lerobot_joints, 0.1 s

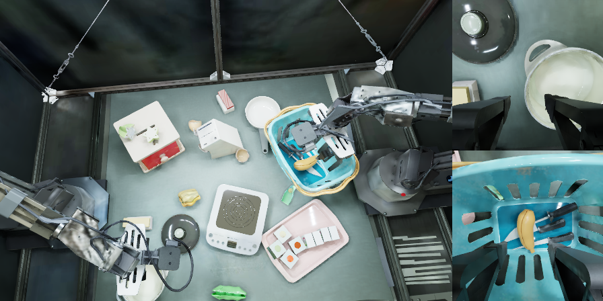R joints -27 -24 42 10 62 -46, 83 -235 134, -8 20 -98, 96 28 -2, 44. L joints -35 -8 39 0 57 -30, -155 248 85, -1 -2 -100, -100 9 1, 37. Camera -202 22 878, 38 -2 -93, -9 -100 -2
{"right_j1.pos": -27.2, "right_j2.pos": -23.7, "right_j3.pos": 42.3, "right_j4.pos": 9.9, "right_j5.pos": 62.5, "right_j6.pos": -46.1, "right_grip.pos": 70, "left_j1.pos": -34.8, "left_j2.pos": -8.2, "left_j3.pos": 39.1, "left_j4.pos": 0.2, "left_j5.pos": 57.3, "left_j6.pos": -30.4, "left_grip.pos": 58}

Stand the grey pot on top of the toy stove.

{"right_j1.pos": -26.2, "right_j2.pos": -25.2, "right_j3.pos": 39.4, "right_j4.pos": 8.5, "right_j5.pos": 66.2, "right_j6.pos": -39.3, "right_grip.pos": 71, "left_j1.pos": -34.7, "left_j2.pos": -8.0, "left_j3.pos": 39.7, "left_j4.pos": 0.0, "left_j5.pos": 57.4, "left_j6.pos": -30.4, "left_grip.pos": 56}
